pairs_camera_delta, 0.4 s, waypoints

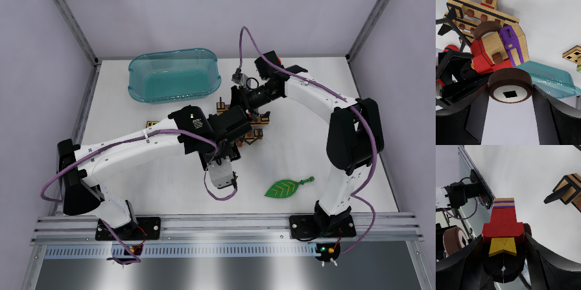R 38 -70 829, -83 37 42, 48 10 87, 44. L -4 -23 756, 17 10 98, -93 34 13, 52. Camera 872, -1 -48 -88

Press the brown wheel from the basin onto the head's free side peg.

R: position x=+0 y=+0 z=+0 grip=-14 | L: position x=+18 y=-6 z=+7 rotation rx=+2.5 ry=+3.5 rz=-0.9 grip=-13
